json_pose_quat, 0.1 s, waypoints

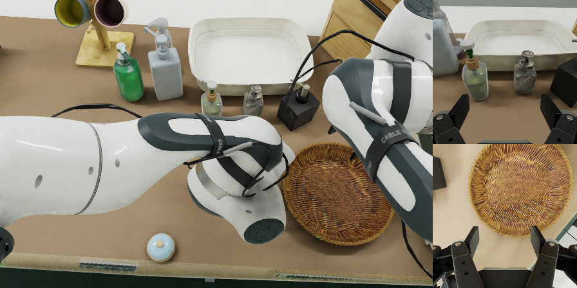R 397 -271 219, 1 -2 -100, -87 -50 0, 69. L 491 -69 130, 90 7 -42, 7 -100 -1, 87. Camera -3 1 851, 52 -1 -86, 4 -100 4
{"right": {"position": [0.397, -0.271, 0.219], "rotation": [0.004, 0.866, -0.500, 0.009], "gripper": 0.069}, "left": {"position": [0.491, -0.069, 0.130], "rotation": [0.022, -0.843, -0.029, -0.537], "gripper": 0.087}}

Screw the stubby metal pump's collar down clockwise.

{"right": {"position": [0.396, -0.270, 0.219], "rotation": [0.004, 0.867, -0.499, 0.008], "gripper": 0.068}, "left": {"position": [0.493, -0.070, 0.130], "rotation": [0.022, -0.843, -0.030, -0.536]}}
